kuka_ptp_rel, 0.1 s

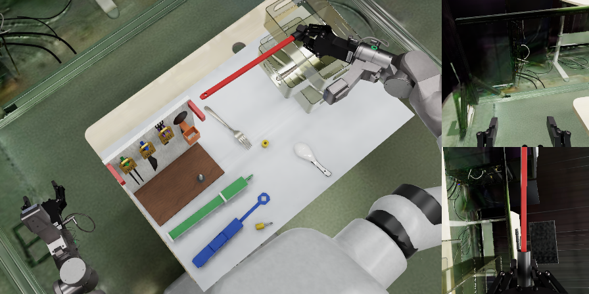R joints -42 53 35 -91 -31 -39 -4, 426 -481 313, 93 33 -14, 18 -9 98, 18. L joints -2 14 10 -77 -11 3 -1, 577 246 120, 95 -13 -27, -14 -99 -3, 70. Camera 109 34 1206, 23 -20 -95, -64 -77 0

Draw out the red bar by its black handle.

R: PTP_REL {A1 -2.05, A2 0.87, A3 2.05, A4 -2.05, A5 5.48, A6 2.63, A7 5.44}
R: GRIP(0.0)
